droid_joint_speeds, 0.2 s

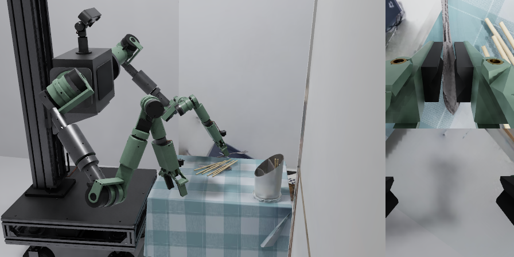R joints 126 -61 -71 -118 44 141 -16, 408 -449 176, 27 1 -96, 61 -78 16, 75. L joints 42 90 -38 -85 -12 106 -91, 554 225 45, 45 21 -87, 41 -91 0, 10. Camera 599 -1777 901, -10 93 -34, 99 10 0

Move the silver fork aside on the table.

[0.00, 0.00, 0.00, 0.00, 0.00, 0.00, 0.00, 0.00, -0.43, 0.44, -0.02, 0.93, 0.00, -0.10, -0.28, 1.00]
